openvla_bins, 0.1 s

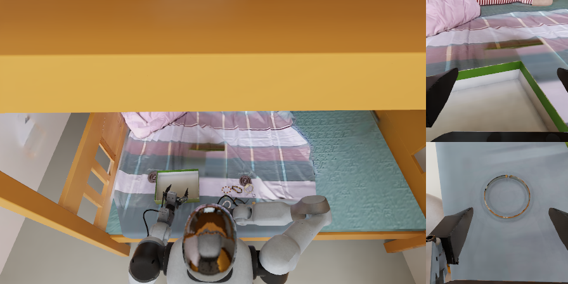R -38 455 1362, -63 30 72, 22 -81 54, 76. L -192 254 1307, 21 -62 75, 97 18 -13, 98. Camera 1428, 0 -55 -83

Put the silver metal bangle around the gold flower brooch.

125 130 131 128 128 128 201 128 128 128 128 128 128 255
